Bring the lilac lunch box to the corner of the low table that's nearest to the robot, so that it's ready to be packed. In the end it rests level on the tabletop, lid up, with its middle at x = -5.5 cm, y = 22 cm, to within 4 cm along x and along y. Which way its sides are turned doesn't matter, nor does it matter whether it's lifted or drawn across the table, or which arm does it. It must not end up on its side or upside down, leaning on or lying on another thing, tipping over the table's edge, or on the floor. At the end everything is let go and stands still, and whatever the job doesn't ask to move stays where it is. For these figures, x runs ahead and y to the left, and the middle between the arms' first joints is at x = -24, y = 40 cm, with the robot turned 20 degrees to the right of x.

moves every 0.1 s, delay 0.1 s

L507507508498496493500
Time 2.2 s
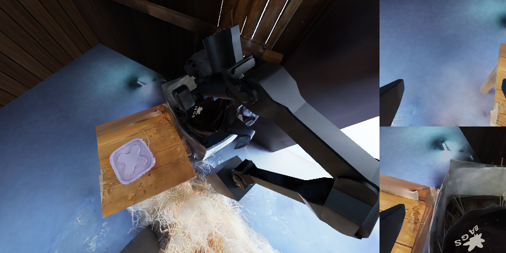C566 R500583325449565556575502566086 L374580233451563560578501562087

L515513515496492486500
L521517520495488481500
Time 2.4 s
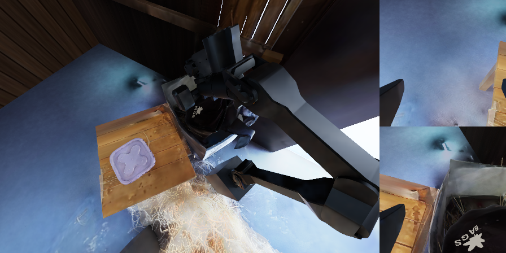C566 R500583325449565556575502566086 L376582235453567557576498565087

L521518521494487479500
L522519522494488478500
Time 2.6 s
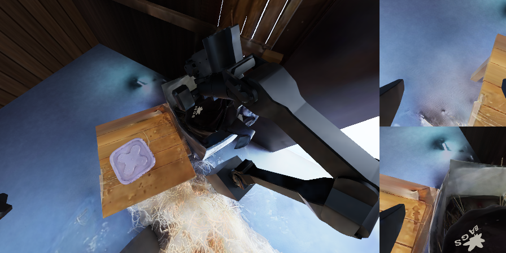C566 R500583325449565556575502566086 L380587238458576550569491571087

L521519522494487479500
L522519522494487479500
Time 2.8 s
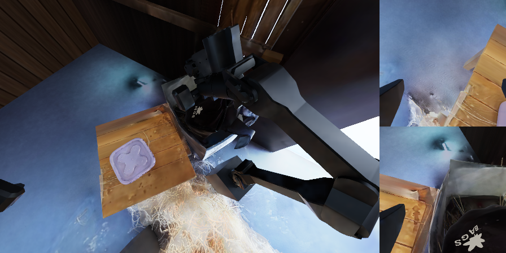C566 R500583325449565556575502566086 L384591243465583543561485578087

L523519523494488479500
L523518522495487479500
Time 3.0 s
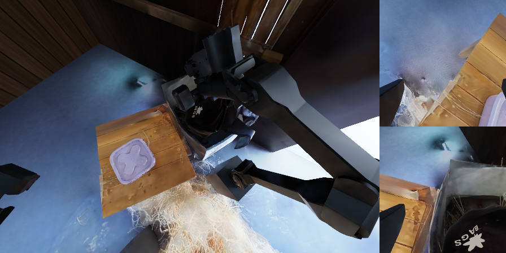C566 R500583325449565556575502566086 L388596247474589536551481584087

L523518523494487479500
L522518523494487478500
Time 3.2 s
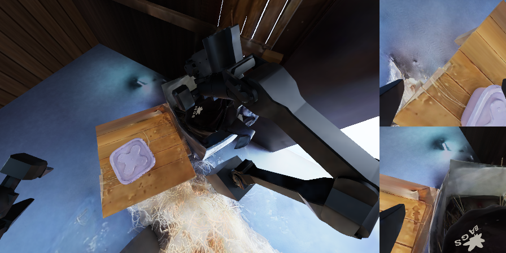C566 R500583325449565556575502566086 L392600251484594531540478589087

L523518523494488478500
L523518523494488479500
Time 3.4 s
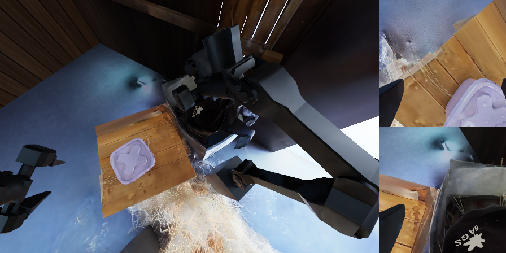C566 R500583325449565556575502566086 L397605255496597526528477593087

L524518523494487479500
L522516521495488480500
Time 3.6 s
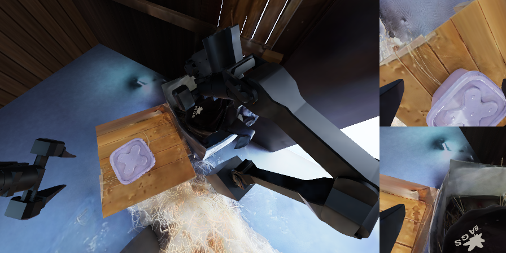C566 R500583325449565556575502566086 L402609260507597521516478596087

L520515520496489481500
L511508512497494489500
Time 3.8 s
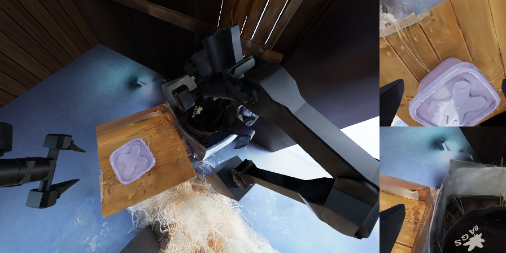C566 R500583325449565556575502566086 L406613263519596519504480598087

L503502504499497497500
hold
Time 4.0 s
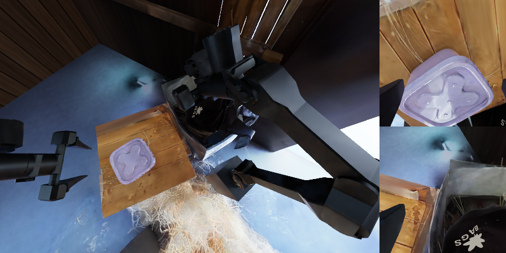C566 R500583325449565556575502566086 L409615265525595518499481598087

hold
hold
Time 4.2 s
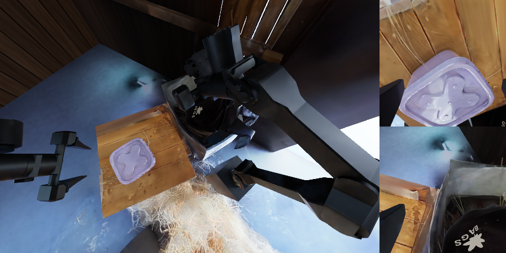C566 R500583325449565556575502566086 L408615265523595518499481598087

hold
L504509507498501500500
L509518515497502501500
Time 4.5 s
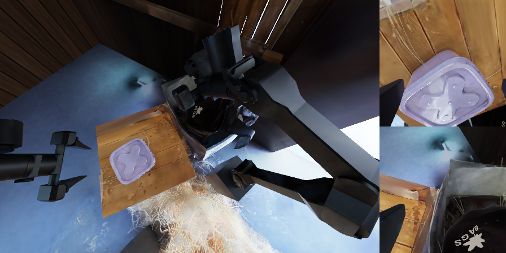C566 R500583325449565556575502566086 L408615266524595518499481598087

L511530519495502501500
L511536518493502501500
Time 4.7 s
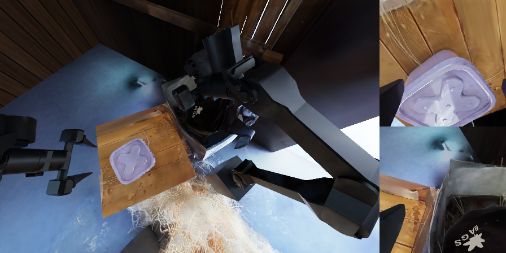C566 R500583325449565556575502566086 L411620269524596515501484599087

L508538512492502502500
L505538506493502502500
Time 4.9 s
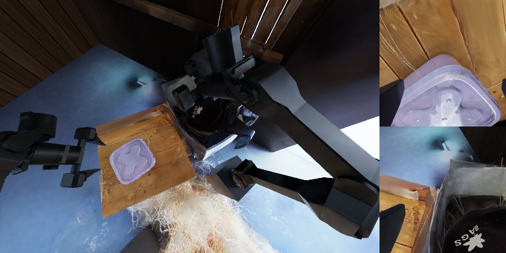C566 R500583325449565556575502566086 L413627272523597510503489599087

L504535502494502502500
L502532501494502501500
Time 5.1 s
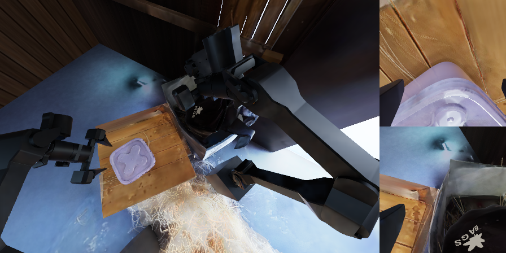C566 R500583325449565556575502566086 L414635273522597505505494600087

L501518500496502501500
L501506500
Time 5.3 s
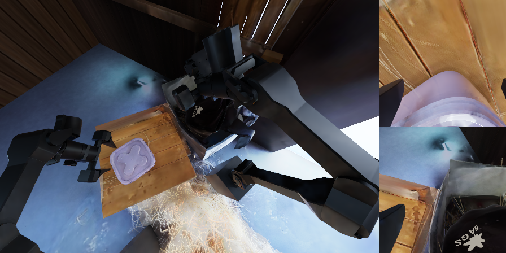C566 R500583325449565556575502566086 L414640272522598501506498600087

hold
hold
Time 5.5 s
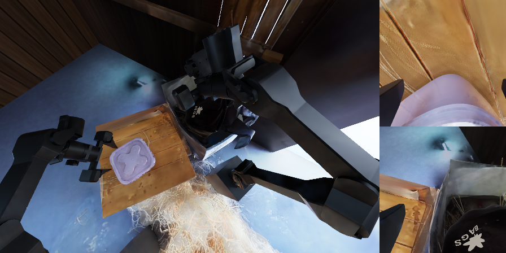C566 R500583325449565556575502566086 L414641272521598500506499600087

hold
L507501500
L513500499500499500500
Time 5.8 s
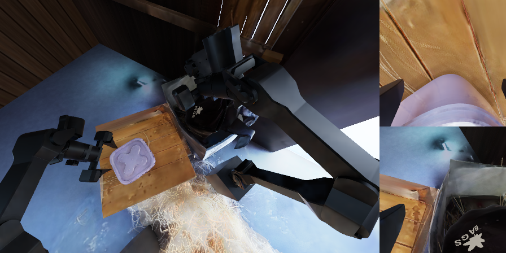C566 R500583325449565556575502566086 L415641272521598500507498600087

L519501498
L522500498499499500500
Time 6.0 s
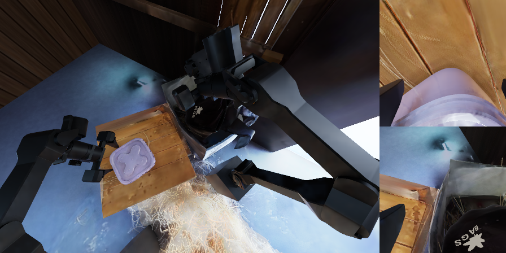C566 R500583325449565556575502566086 L418641272521598500507498600087

L528499497498499500500
L535499496497500500500
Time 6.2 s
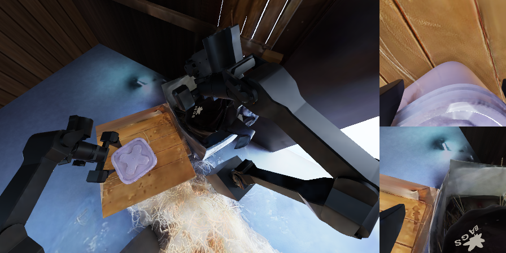C566 R500583325449565556575502566086 L422641272520598500506499600087

L537499495496500500500
L537498496
